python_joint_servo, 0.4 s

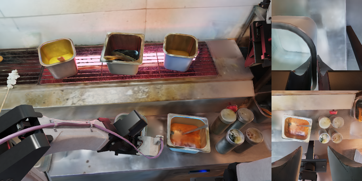R joints -10 84 112 -87 -4 -9, 275 -329 467, 51 -1 -86, 0 -100 2, 46. L joints -58 96 42 -14 5 42, 169 39 126, 12 -35 -93, -97 16 -18, 7. Camera -63 19 850, 56 -3 -83, -5 -100 0
right.servo_j([-0.173, 1.470, 1.950, -1.517, -0.077, -0.156])
right.gripper.move(0.046)
left.servo_j([-1.012, 1.681, 0.725, -0.252, 0.082, 0.741])
left.gripper.move(0.007)

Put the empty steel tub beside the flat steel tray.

right.gripper.move(0.047)
left.servo_j([-0.743, 1.371, 0.442, -0.339, 0.135, 0.919])
left.gripper.move(0.000)
